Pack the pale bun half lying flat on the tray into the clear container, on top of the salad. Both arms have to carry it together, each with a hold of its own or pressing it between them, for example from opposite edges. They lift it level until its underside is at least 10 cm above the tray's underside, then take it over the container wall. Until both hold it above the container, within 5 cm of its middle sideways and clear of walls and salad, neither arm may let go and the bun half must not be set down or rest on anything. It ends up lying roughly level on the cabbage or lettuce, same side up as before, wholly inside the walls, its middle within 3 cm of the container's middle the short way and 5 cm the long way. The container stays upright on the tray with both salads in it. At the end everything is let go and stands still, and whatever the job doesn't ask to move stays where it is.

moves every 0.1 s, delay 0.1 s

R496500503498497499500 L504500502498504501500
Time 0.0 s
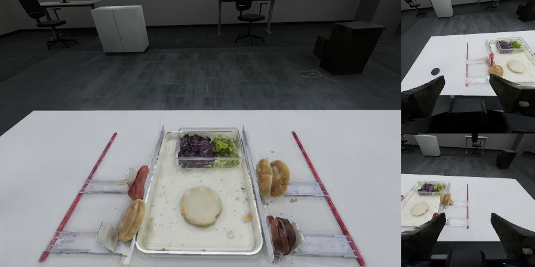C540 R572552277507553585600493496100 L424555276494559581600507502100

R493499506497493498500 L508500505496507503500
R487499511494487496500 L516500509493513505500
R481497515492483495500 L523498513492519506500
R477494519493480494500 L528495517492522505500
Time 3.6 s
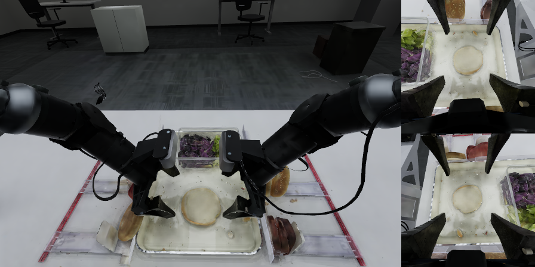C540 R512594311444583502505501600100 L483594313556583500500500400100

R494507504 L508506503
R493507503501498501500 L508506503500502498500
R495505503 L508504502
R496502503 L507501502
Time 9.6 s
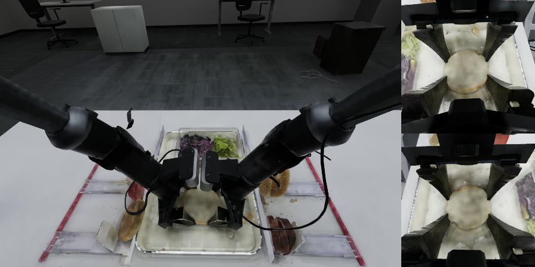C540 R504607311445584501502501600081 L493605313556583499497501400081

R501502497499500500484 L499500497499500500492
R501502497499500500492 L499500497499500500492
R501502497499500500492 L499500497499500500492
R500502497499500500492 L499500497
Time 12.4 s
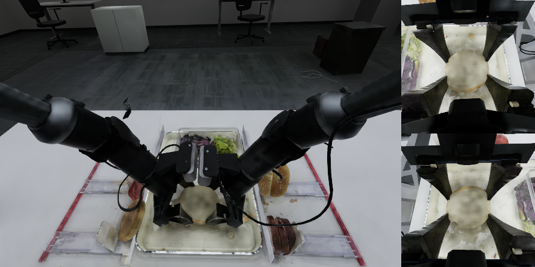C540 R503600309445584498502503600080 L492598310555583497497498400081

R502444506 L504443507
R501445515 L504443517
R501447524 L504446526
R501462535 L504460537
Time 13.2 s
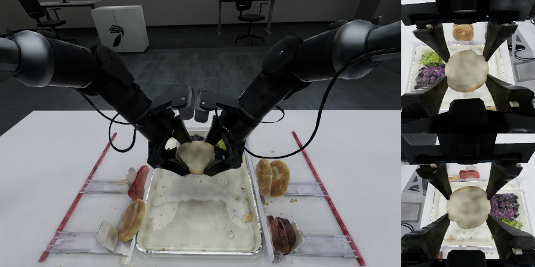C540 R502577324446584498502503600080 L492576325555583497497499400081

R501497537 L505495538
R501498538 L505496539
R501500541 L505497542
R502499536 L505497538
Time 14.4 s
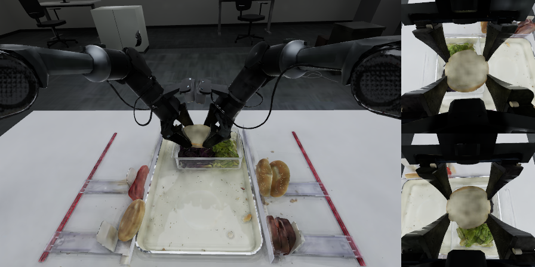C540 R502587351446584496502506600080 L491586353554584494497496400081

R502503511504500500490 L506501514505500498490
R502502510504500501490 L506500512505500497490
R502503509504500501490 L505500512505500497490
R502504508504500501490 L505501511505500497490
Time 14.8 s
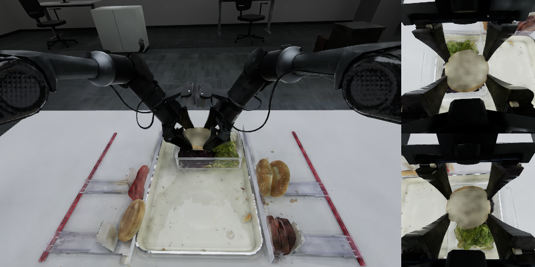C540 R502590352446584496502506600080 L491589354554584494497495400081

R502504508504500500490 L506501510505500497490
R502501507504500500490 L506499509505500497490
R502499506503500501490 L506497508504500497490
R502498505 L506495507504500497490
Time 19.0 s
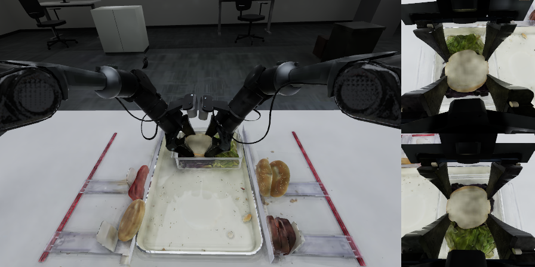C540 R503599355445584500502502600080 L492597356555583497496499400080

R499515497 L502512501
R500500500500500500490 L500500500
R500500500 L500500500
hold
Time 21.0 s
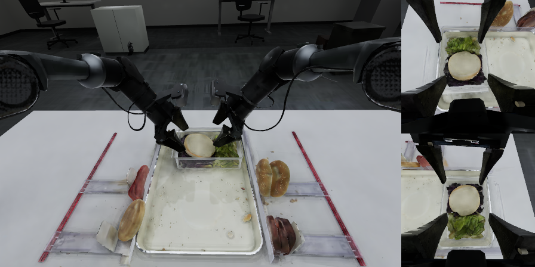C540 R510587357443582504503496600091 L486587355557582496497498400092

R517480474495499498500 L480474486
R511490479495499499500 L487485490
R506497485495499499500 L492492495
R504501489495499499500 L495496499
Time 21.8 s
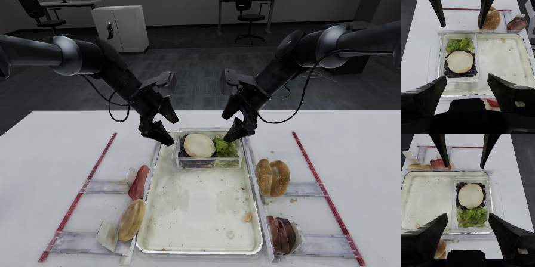C540 R515580352444582504503497600091 L480580351557582497498498400092

R502501491496499499500 L498498499
R502501491496500499500 L498498499
R502501491496500499500 L498499500
R502501492496499499500 L498499500
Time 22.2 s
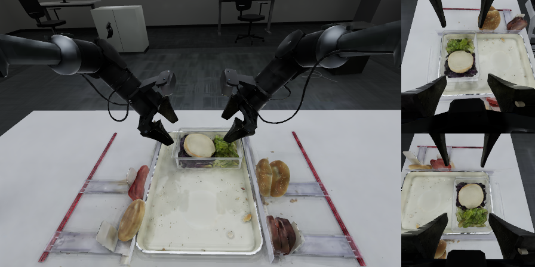C540 R515580352444583504503497600091 L480579351556583497498498400092

R502501493496499499500 L498499499
R502501493496499499500 L499499499
R502501493496500499500
R502501493496500499500 L499498500
R502501493496499499500 L499498500
R502501493496499499500 L499498500
R502501493496499499500 L499498500
R502501493496499499500 L499498500
R502501493496499499500 L499498499
R502501493496499499500
R501501495497500499500
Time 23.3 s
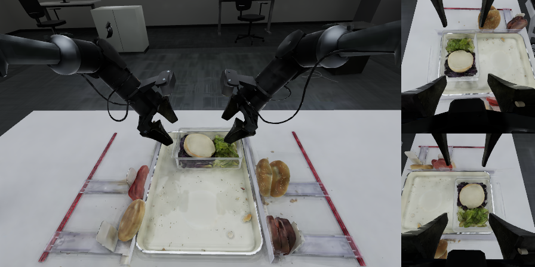C540 R515580350444583502502499600091 L480579351556583498497499400092

R501501497
hold
hold
hold
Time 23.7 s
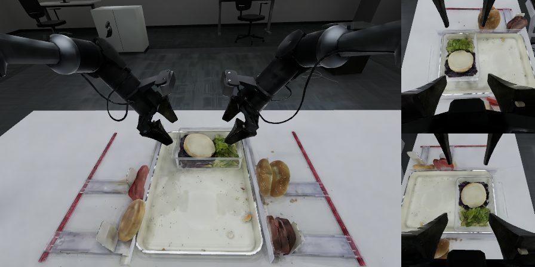C540 R515580350444583501502500600091 L480579351556583498497499400092

hold
hold
hold
hold
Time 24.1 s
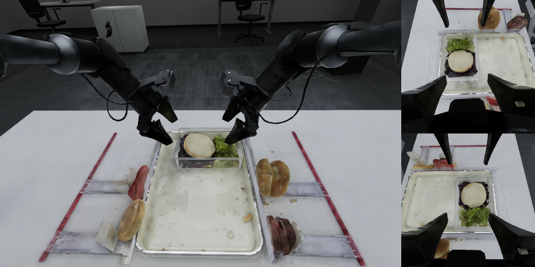C540 R515580350444583501502500600091 L480579351556583498497499400092

hold
hold
hold
hold
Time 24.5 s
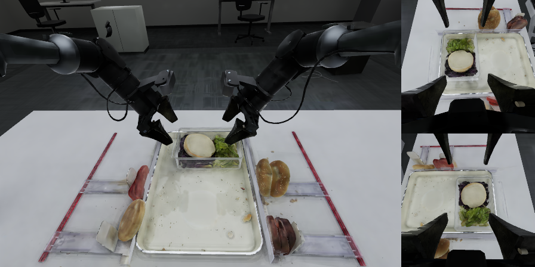C540 R515580350444583501502500600091 L480579351556583498497499400092

hold
hold
hold
hold
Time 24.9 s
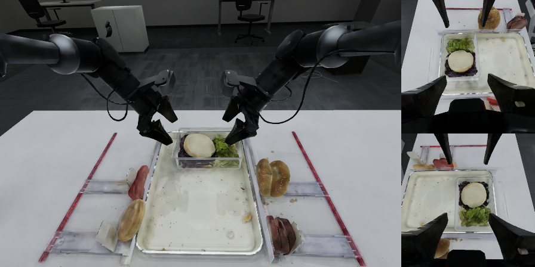C540 R515580350444583501502500600091 L480579351556583498497499400092

done
